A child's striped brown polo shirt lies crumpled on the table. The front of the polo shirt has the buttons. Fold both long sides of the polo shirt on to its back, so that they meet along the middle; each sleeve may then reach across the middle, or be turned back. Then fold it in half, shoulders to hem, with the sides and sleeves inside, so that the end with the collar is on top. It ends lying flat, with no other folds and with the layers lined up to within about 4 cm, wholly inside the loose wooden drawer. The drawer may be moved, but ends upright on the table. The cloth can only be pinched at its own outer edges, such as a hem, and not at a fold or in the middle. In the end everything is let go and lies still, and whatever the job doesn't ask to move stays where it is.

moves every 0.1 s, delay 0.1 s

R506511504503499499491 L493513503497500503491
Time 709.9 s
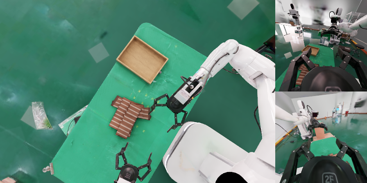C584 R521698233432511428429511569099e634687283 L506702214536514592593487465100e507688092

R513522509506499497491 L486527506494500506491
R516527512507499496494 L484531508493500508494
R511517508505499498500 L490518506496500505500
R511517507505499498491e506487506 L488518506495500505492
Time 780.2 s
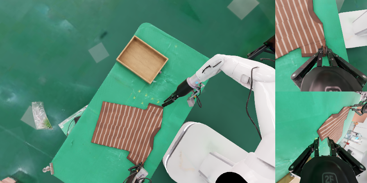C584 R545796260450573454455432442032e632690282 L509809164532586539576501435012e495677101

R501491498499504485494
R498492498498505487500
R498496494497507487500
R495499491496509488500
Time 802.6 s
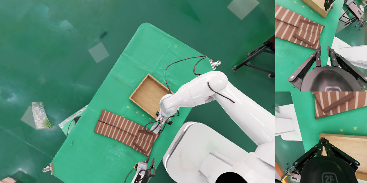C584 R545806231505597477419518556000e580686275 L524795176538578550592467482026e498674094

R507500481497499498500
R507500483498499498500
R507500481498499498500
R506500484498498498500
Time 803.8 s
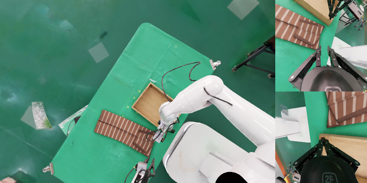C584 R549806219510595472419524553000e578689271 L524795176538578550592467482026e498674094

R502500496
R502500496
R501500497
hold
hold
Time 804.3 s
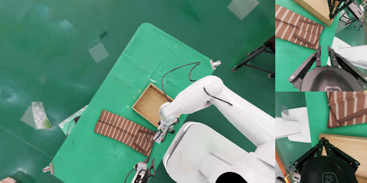C584 R549806218510595471419525553000e578689271 L524795176538578550592467482026e498675094

hold
hold
R499488502493503501500 L500500500501500501500
R497476504487506502500
R492478508486509505514 L499501502502499501500
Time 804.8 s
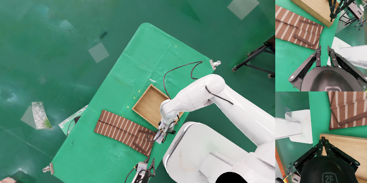C584 R549802216509593464419528551000e581689273 L524795176538577551593467481026e498675094

R489484505487509508507 L498501504504499502500
R488493497489508510507 L499503504505500504500
R486499492490508512500 L499504504506500505500
R486501488491506512509 L499503505507499504500
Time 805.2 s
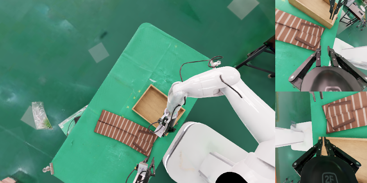C584 R544796214493585447420527554007e596690280 L524796178535576556594472479026e500676092

R489503492493506510509 L500504503506499503500
R490503493495505509506 L500504501504499503500
R495503497497503505500 L500503500
R496502497498502504507 L500502501502500501500
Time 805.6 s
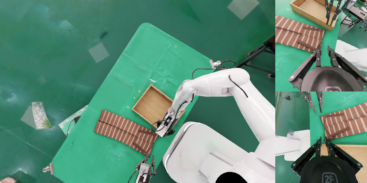C584 R539797210478577440420521557015e607695280 L523797180531573561595478478026e504679089

R493501498498502505507 L499501502503500502500
R495502497497502504505 L501501502
R495502498497502504500 L501502501502500501500
R495502498498502504500 L499501502503500502500
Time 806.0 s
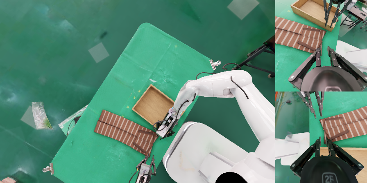C584 R537797208472573437420518557021e611697278 L523797181530571564595481477026e505680088

R495502497498502504500 L502501502
R496502500498502503500 L502501501501500501500
R499501501
hold
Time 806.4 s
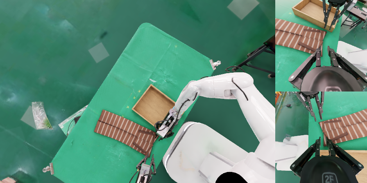C584 R535797206467569436421516559021e614699276 L523798181528570565596483477026e506681087

R499501502
R499501503
R499501503
hold
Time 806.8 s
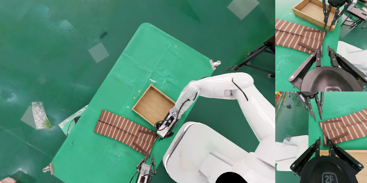C584 R535798206467569436421517559021e615700276 L523798181528570566596483477026e507682087

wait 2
R499504500504500505500 L499506501502500506500
R498508500507500510500 L499511502504500511500
R503512499506500508500 L503514499503499509500
R504513500505500505500 L504514498501499506500
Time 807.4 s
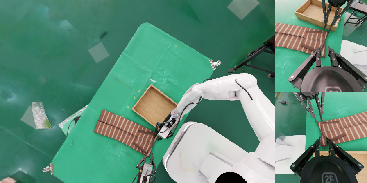C584 R534799206461570440420506559021e619701275 L522800183521570568597495475026e510683085

R501509499503500504500 L504511500501499504500
R502508499 L504508501
R502508500 L503508500
R500507498500501500500 L502508500
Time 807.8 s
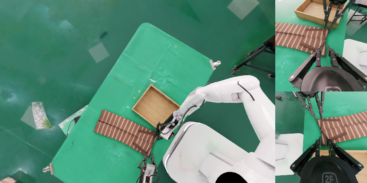C584 R534803207457570443419499559021e622702273 L522804182516570569597501476026e514686083

R500507497 L502507502
R501508498501500500500 L503507502499500500500
R500504498 L502504502
R501501497500500500478 L502501501500501500474
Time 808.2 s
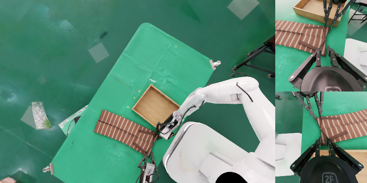C584 R534806207457571444420499560021e622703272 L522807182516571569597501477026e515688084

R501500497499500500478 L501500501501500500474
R501500498499500500488 L501500501501500500485
R500500498500500500489 L503500501500500499489
R501500498500500500489 L502500501500501500489
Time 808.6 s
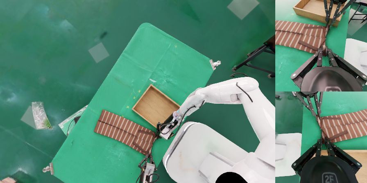C584 R534806207457570444420499560011e623704272 L522807182516571569597501477012e515689084

R501500498500500500489 L500500501500501500489
hold
hold
hold
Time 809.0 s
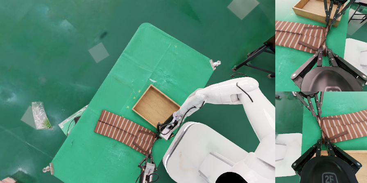C584 R534806206456570444420499560011e623704272 L522807182516571569597501476012e515689085

hold
hold
hold
hold
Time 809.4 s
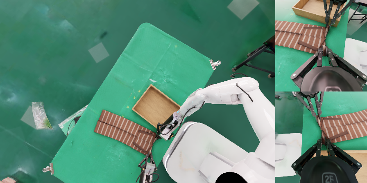C584 R534806206456570444420499560011e622703272 L522807182516571569597501476012e514688085

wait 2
R494479505498498494490 L493478501497501495490
R487458510496497488490 L485457503494503489490
R475444518497495489490 L469445506494505492490
R477445515497495490490 L465445508493505494490
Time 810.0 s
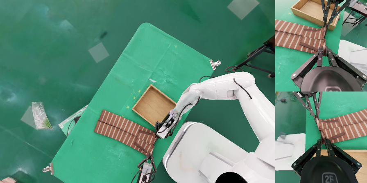C584 R533796208467573440420511558011e613698277 L522797182527572564596486475012e506680088

R477447513499496493490 L468445510495505497490
R476448513500497496490 L467447512498505500490
R474449514501497500490 L468449513500505503490
R472450514503498504490 L469451514502505506490
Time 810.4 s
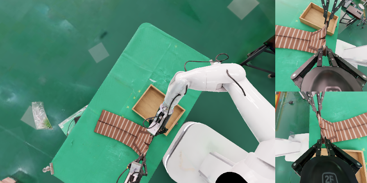C584 R524776214477574437419520554011e597686283 L510776185535575557593479471012e496666094

R471451514504498506490 L469451515503505507490
R472452515504498507490 L469451515503504508490
R472452516504499507490 L468451516504504508490
R473451515504499507490 L469451516504505508490e495487507
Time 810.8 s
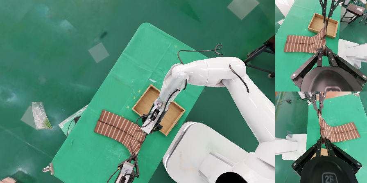C584 R514757220473576441416512553011e591675286 L499758190532576556593488464012e493658096

R472451516505499507490 L469452516504505508490e494488509
R472451516505499507490 L471453517504505508490
R472452517504499507490 L471454518505504509490
R474453519504500507490 L471453521505504510490
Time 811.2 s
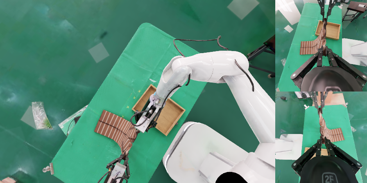C584 R503738226466576445415501553011e586664288 L487739196527576559591500458012e490652100

R474454520504500507490 L471454522506504511490
R474454521504500507490 L471454525507504512490
R474454521505500507490 L471456525506504511490
R474454521505500507490 L471455525506504511490
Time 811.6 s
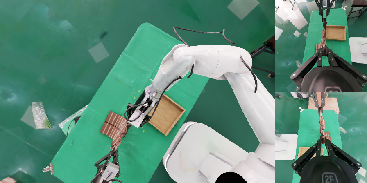C584 R493720235459576450416490553011e582653288 L475721205519575563587517454012e488645104

R474455522504500507490 L472455526507504511490
R475455522504501506490e491463493 L473455525507504511490
R480459522504501506490e496464494 L478460526506504510490
R483461524504501507490 L483463528505504509490
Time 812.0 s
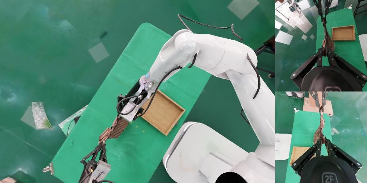C584 R483703245452575454418479553011e579641286 L463704214511571569581534452012e486639111

R495472527504501506490 L496473531503503506490
R506480528503501505490 L506480534502503504490
R516490532503501504490 L514490534501503502490
R520495532502502503490 L519496533
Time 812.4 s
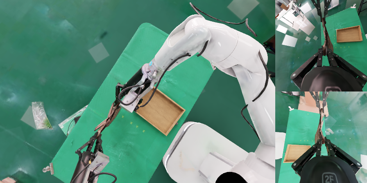C584 R482694256445573459421470553011e582634287 L462694226509570571576541450012e485634119

R518498524e525496510 L517499526500502500490
R518499524501501502490e526496509 L517500525500502499490
R519497527502501503490 L519501528499501499490
R518498526502502503490 L519501525
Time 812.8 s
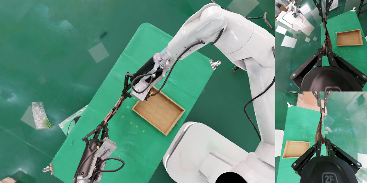C584 R490694266443572461422467553011e592634291 L469694237511570571576540449012e485633125

R519499525501502503490 L519500526499502500490
R521499527501501503490 L519500529500502499490
R519500524501501502490 L518500526
R518499524501502502490 L518501525499502499490
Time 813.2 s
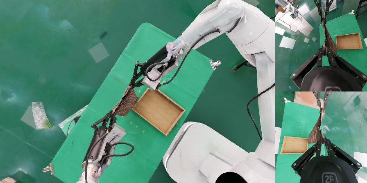C584 R497694277439571464424463554011e601636294 L477694248513570570576539447012e485631133

R519499524501501503490e523497503 L519501526
R518500524501502502490e522496502 L520500525
R509497515 L511500515500501500490
R507496511501501502490 L508500512
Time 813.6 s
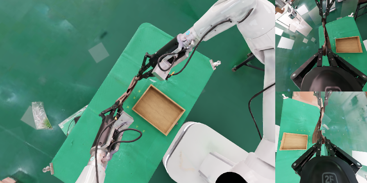C584 R504694285437570466426460555011e609635295 L483694257515571569575537446012e485630141

R509498511 L508500512500501499490
R509498512 L509500513
R506498509500500502490 L508500511
R505498507e509496500 L507500509
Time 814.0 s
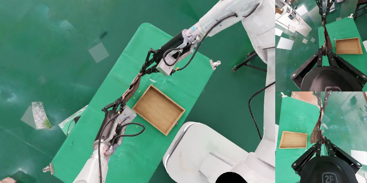C584 R508694290436570467427459555011e611635295 L486695261516571568575536445012e486630145

R505499506e508494499 L505500507
R503496507501501501490 L505500507
R502496506 L505500507500501499490
R504498506 L504500507
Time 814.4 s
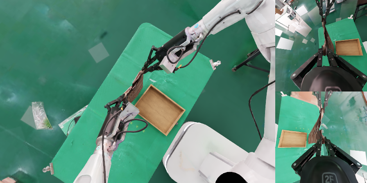C584 R510694292435569468428457554011e613634295 L488695264516571568575536445012e487629147

R503498505 L504500505
R501498503 L504499503
L502499501
hold
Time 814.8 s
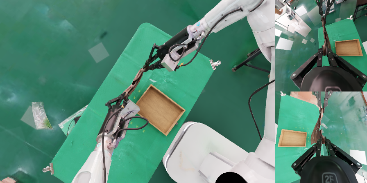C584 R511694294435569468428457555011e614634295 L489695265517571568575535444012e487629149

hold
hold
hold
hold
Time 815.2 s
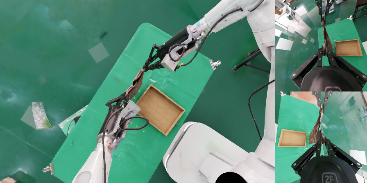C584 R511694294435569468428457555011e613634295 L489695265517571568575535444012e487629149

hold
hold
hold
hold
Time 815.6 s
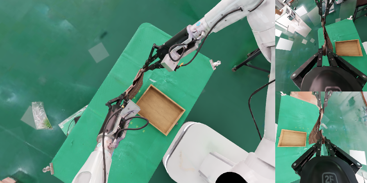C584 R510694294435569468428457554011e613634295 L489695266517571568575535444012e487629149

hold
hold
hold
hold
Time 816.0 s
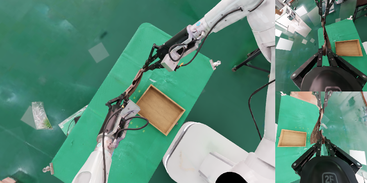C584 R510694294435569468428457554011e613634295 L489695266517571568575535444012e487629149

hold
hold
hold
hold
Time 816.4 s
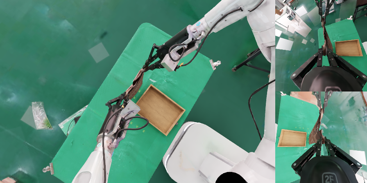C584 R510694294435569468428457554011e613634295 L489695266517571568575535444012e487629149

hold
hold
hold
hold
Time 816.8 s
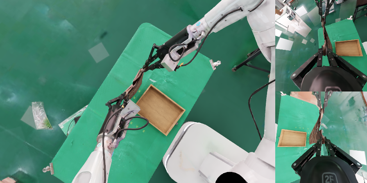C584 R510694294435569468428457554011e613634295 L489695266517571568575535444012e487629149

hold
hold
hold
hold
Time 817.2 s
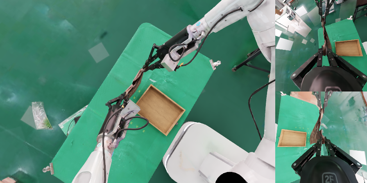C584 R510694294435569468428457554011e613634295 L489695266517571568575535444012e487629149

hold
hold
hold
hold
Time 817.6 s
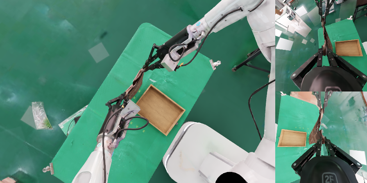C584 R510694294435569468428457554011e613634295 L489695266517571568575535444012e487629149

hold
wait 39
R512505491497500496490 L511505491496500496490
R523509482494500492490 L523509482493500491490
R525509481494500492490 L525510481492501491490
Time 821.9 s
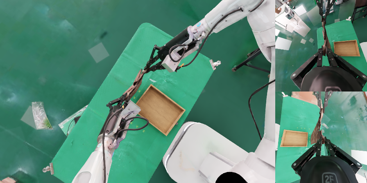C584 R513695291438570466426461556011e614634295 L492696263520572566577530443012e487629150

R525508481494500493490 L525510481493500492490
R528509480494500493490 L528510479492500491490
R527509481495500493490 L526509478493501492490
R526510481495500494490e517495499 L525511479494500492490
